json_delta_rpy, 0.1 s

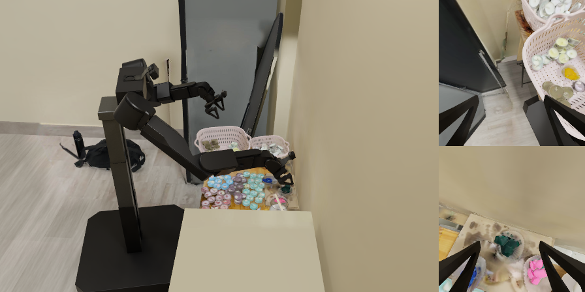R 676 -245 95, 66 3 -75, 7 -100 2, 89. L 438 301 161, 51 -26 -82, -45 -89 0, 99. Camera 133 -1609 1255, 13 82 -56, 99 -16 0

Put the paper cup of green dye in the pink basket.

{"right": {"position": {"x": 0.8, "y": -1.3, "z": -5.8}, "rotation": {"roll": -0.2, "pitch": -0.1, "yaw": 0.0}, "grip": 0.90}}
